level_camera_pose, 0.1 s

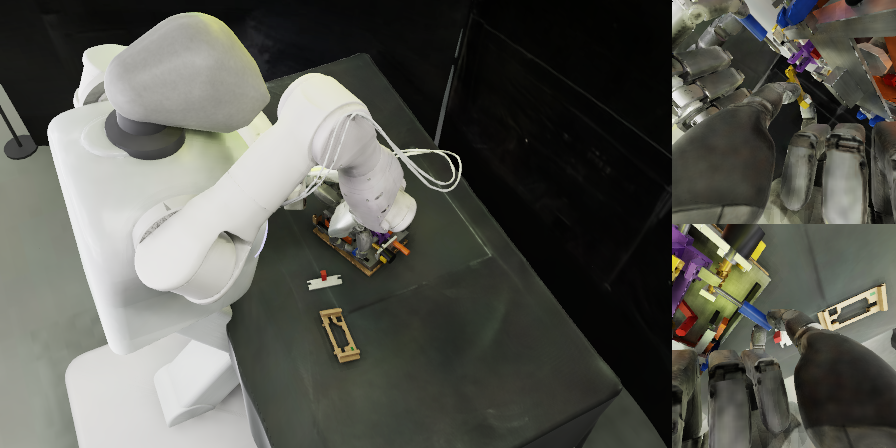R 53 1140 790, 26 97 -2, 67 -19 -71, 9, tips -44 -87 194, -42 -102 193, -27 -77 97, -8 -80 92, 11 -86 81. L 75 1114 889, 63 59 -50, 63 -2 78, 8, tips -43 85 191, -44 101 190, -27 78 98, -5 79 94, 13 85 84. Camera 1223, 1 80 61, 100 -1 0
R513785448526597498567481429009t500500500i500500500m500500500r500500500l500500500 L519778472563559450563498578008t500500500i500500500m500500500r500500500l500500500

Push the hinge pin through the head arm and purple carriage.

R513785448526597498568481429000 L519780472563559450563498578000t500499500i500501500
